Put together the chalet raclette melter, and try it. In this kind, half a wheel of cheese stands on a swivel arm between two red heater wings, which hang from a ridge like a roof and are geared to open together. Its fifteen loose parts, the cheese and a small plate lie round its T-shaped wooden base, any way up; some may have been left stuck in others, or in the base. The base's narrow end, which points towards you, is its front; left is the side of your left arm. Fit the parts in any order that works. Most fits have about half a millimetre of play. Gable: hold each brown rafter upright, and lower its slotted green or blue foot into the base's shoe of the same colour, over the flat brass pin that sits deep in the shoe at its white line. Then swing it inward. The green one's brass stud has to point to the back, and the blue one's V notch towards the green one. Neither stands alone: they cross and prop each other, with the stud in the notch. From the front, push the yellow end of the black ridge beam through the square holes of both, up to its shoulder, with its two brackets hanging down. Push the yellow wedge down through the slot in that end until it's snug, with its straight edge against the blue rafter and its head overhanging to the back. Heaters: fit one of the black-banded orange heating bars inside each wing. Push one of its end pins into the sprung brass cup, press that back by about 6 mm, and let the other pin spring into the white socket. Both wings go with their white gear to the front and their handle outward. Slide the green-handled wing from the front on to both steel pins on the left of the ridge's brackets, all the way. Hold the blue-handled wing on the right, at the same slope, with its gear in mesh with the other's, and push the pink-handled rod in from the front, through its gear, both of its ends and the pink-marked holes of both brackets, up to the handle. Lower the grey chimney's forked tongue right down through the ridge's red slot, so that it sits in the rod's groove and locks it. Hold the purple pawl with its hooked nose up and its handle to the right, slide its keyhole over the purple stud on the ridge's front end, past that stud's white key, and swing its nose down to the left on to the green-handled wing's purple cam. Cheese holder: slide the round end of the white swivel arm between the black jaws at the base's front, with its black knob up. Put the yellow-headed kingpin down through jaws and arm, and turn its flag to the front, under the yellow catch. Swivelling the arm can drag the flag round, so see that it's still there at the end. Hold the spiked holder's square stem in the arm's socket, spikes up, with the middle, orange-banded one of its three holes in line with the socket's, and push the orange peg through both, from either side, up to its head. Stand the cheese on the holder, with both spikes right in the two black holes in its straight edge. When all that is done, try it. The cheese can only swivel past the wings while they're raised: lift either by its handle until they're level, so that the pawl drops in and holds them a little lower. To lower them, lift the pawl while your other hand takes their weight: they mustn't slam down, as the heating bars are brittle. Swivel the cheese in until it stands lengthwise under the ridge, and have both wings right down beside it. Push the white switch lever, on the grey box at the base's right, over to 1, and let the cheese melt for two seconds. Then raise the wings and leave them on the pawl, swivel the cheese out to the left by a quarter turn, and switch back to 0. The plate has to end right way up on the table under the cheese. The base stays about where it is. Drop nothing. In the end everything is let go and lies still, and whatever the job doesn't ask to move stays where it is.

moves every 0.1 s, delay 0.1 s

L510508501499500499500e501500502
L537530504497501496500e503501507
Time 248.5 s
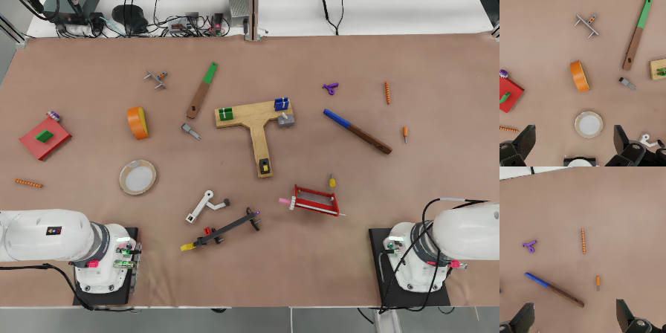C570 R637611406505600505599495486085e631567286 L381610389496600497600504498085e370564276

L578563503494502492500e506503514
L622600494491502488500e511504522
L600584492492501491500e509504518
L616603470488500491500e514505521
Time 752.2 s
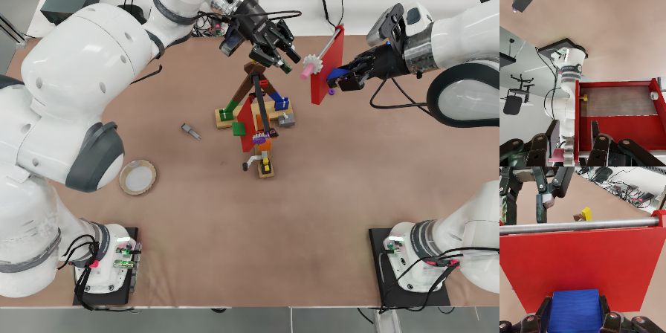C570 R549637364441575530555510583051e664571256 L521625363573542446555510583037e416586295

L497498500
L497498500
L497498500
L497498500
L498498500
L499498500
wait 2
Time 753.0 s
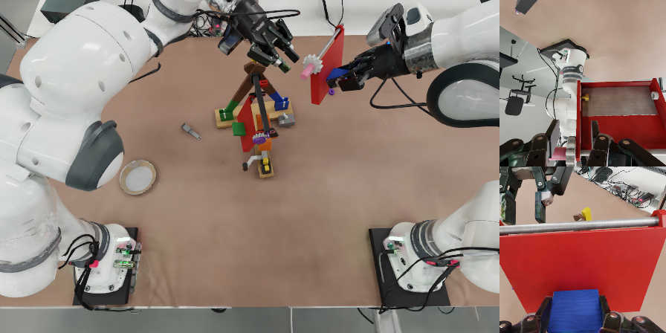C570 R549637364441575530555510583051e664571256 L520624364572542445556510582037e415586296

L497501504500499500500e499500501
L486504517503496502500e496497501
L467509536507492504500e491493501
L444514559511487507500e484488500
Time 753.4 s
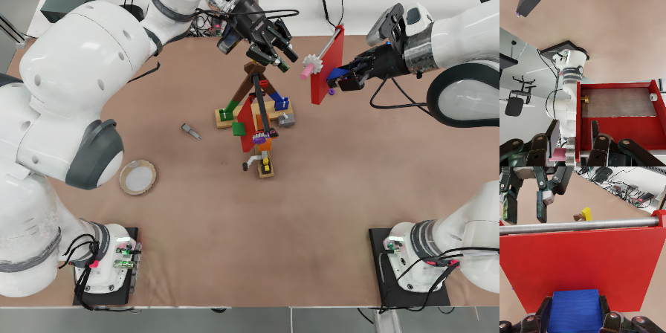C570 R549637364441575530555510583051e664571256 L519625365572544446555510583037e415586296

L417518579516482509500e478483498
L388521591519478511500e471478495
L413515564514484507500e477481493
L394516563515483509500e473479491
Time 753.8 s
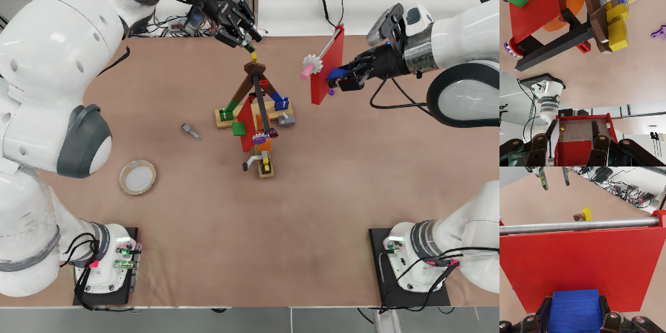C570 R549637364441575530555510583051e664571256 L494630389573560467539503592037e409583298

L366523567518480513500e468477489
L395520551515484510500e476482490
L362521548515483512500e468479488
L329527541515482517500e461478487
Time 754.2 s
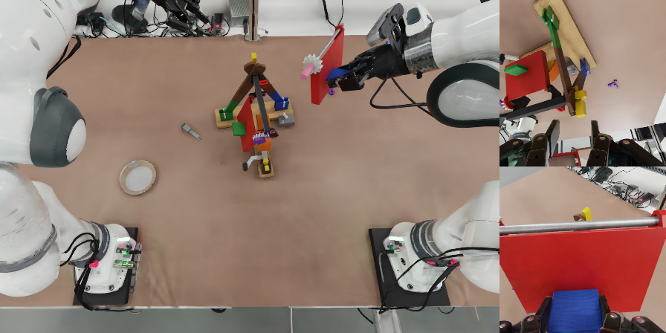C570 R549637364441575530555510583051e664571256 L457635410567573491522492597037e401578297

L366523528512486513500e470483488
L339526516511485515500e462481486
L395521505508491510500e473486488
L357531495508489515500e465485486
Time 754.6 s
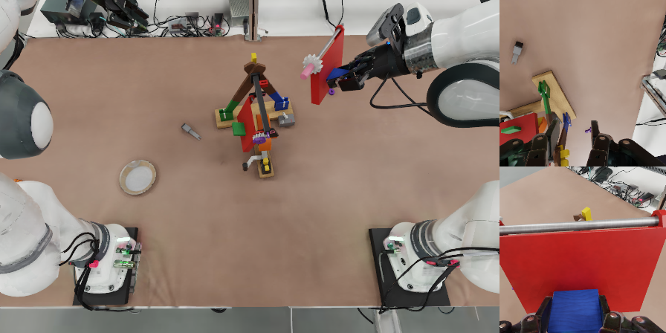C570 R549637364441575530555510583051e664571256 L408641421553584511507483598037e391573295

L401525492505493510500e475489489
L359536477505491515500e465488486
L402528480504495510500e473490488
L365541461503494515500e463489485
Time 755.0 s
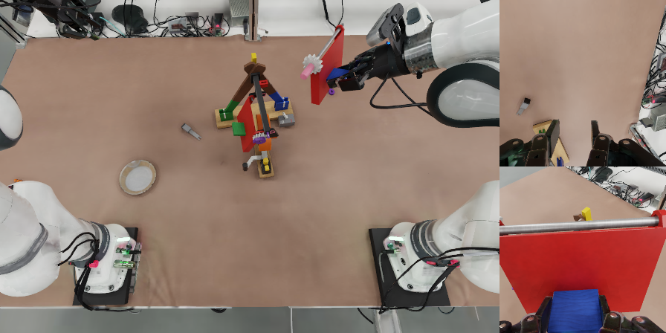C570 R549637364441575530555510583051e664571256 L368648418537591520499479598037e383570293

L409532468502497510500e471492487
L379546446500496513500e461491484
L362560423497498515500e453492480
L396551436498499511500e462494484
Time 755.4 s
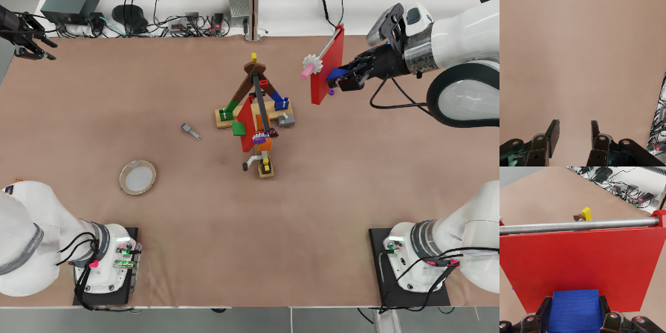C570 R549637364441575531555510583051e664571256 L329658406519596521496480598037e374568290

L399562420497502509500e455495480
L405571407495505510500e452497477
L434557429496505508500e464498483
L443565420495506506500e461500481
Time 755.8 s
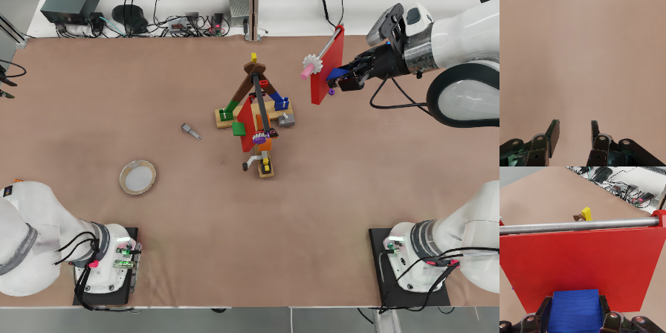C570 R549637364441575531555510583051e664571256 L292674379505599515497486599037e362566285

L453571414494509506500e460502480
L460579404492512505500e459504479
L474582404493514503500e459506479
L490577414495514500500e461507479
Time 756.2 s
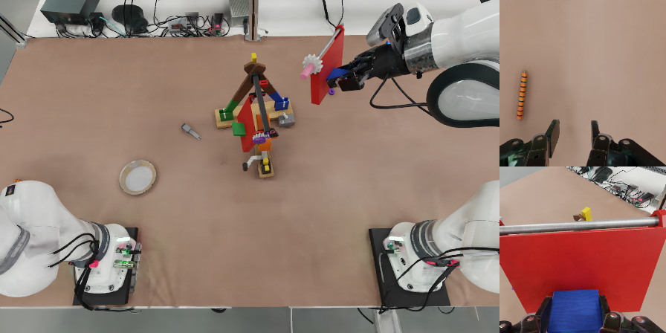C570 R549637364441575531555510583051e664571256 L273693350499600505505495600037e351566279

L502567429497514499500e466507481
L509555444498513499500e474507485
L513542460499511499500e481505490
L513529475499508499500e489504494
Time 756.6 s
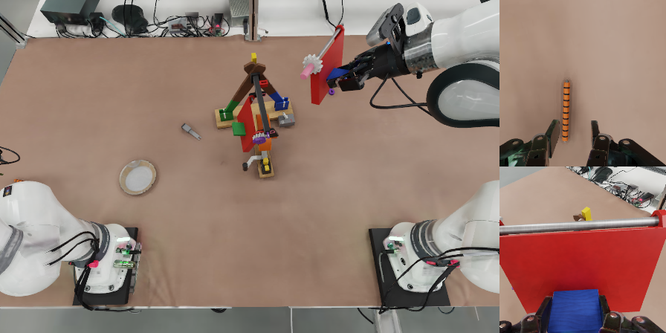C570 R549637364441575531555510583051e664571256 L270712327500600500516500599037e341568273

L510517488500506500500e495502498
L508509497500504501500
L507506500501504501500
L507506501501503501500
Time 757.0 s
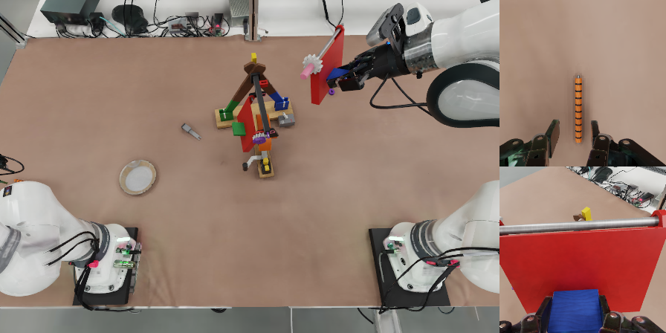C570 R549637364441575531555510583051e664571256 L271716322501600499519500598037e338569271

L508506500501503501500
L508506500
L508506500
L508506500
L508506500
L508505500
L505504499
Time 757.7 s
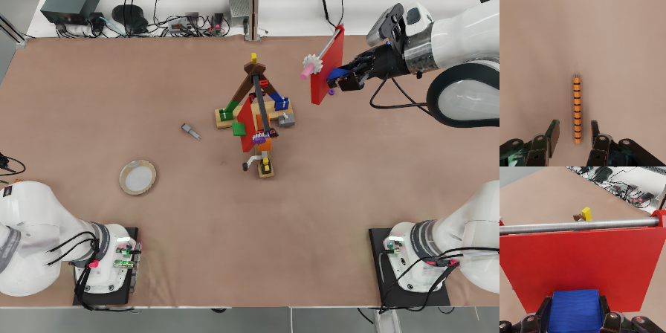C570 R549637364441575531555510583051e664571256 L272717322501600500521500598037e338569271

L502501499
hold
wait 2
L500509499
L500518498
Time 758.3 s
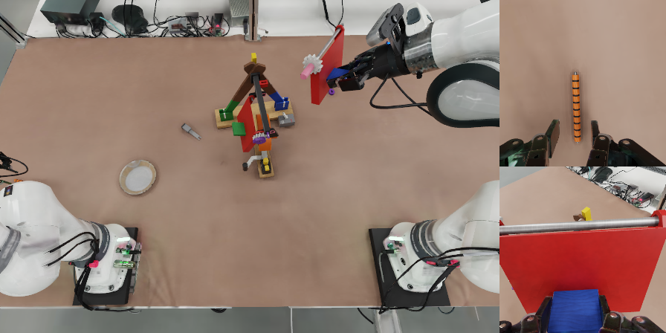C570 R549637364441575531555510583051e664571256 L273718322500600500522500598037e337569271

L501528499500500501500
L502532502
L503531505
L503528506502497498500
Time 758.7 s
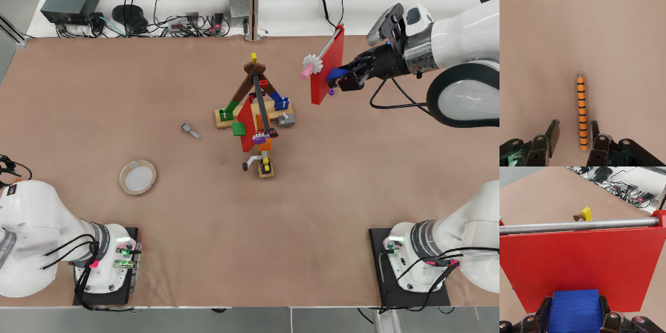C570 R549637364441575531555510583051e664571256 L273724320498600499524502597037e333571270

L500522506501497499500
L497517506
L496513506
L495510506
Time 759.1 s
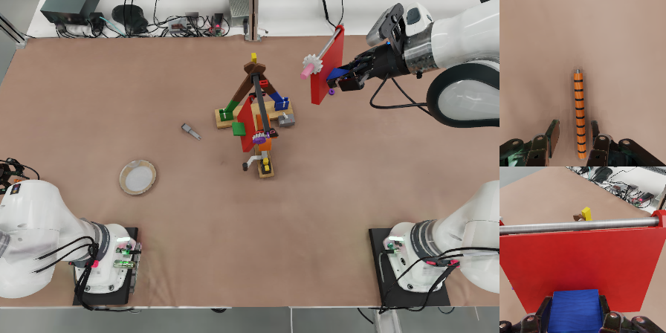C570 R549637364441575531555510583051e664571256 L274730320499600500524501597037e327575270

L495509505500498500485
L495510505501498500485
L496511505501498500486
L496510505
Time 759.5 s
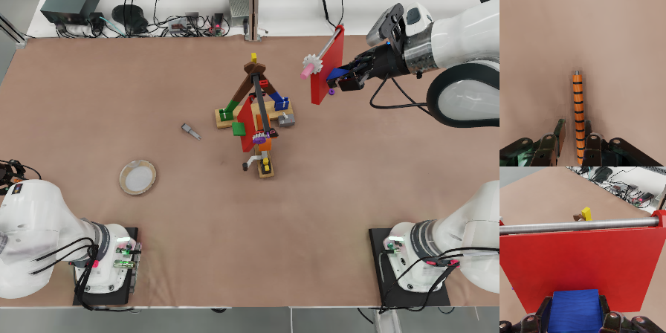C570 R549637364441575531555510583051e664571256 L274732320498600500524501597022e324576270

L496508505
L496505505
L496503505
L496503505
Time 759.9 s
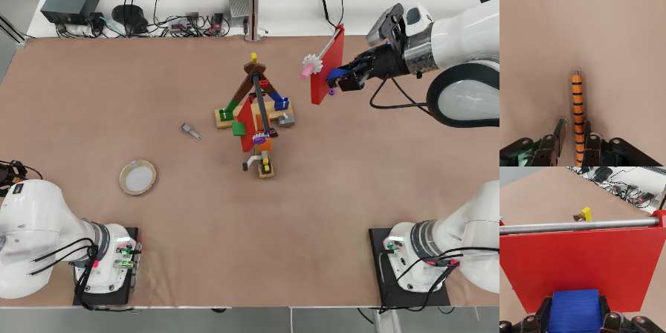C570 R549637364441575531555510583051e664571256 L274734320499600500524500597022e323577270

L496502505
L496502505
L496502504
L496503504
L496503504
L496503504
L496503504
L496503504
L497502504
L498502503
